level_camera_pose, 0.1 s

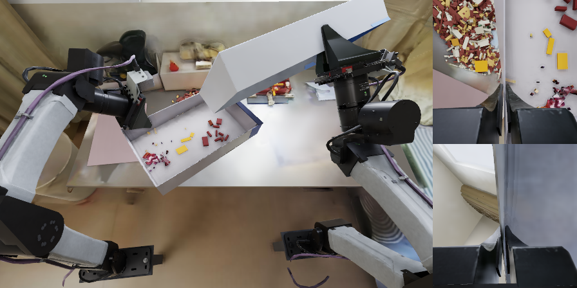R 204 232 359, -25 -59 77, -27 80 53, 4. L -208 495 342, 62 72 31, 57 -14 -81, 4. Camera 719, -1 88 48, 100 1 0
R551558340475441577473580553004 L448624336562572531557486419004

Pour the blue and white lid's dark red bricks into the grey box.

R550552338463446576481584550000 L440627334561572533557488419000
